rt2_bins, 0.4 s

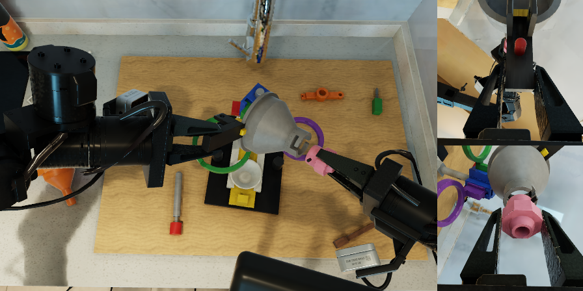R 368 -38 283, 40 86 -31, -3 35 94, 33. L 345 112 306, 39 -86 -33, 63 -1 77, 23. Camera 194 62 706, 34 10 -93, 27 -96 0

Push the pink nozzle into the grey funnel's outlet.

0 132 128 128 129 132 129 204 128 128 128 128 128 128 233
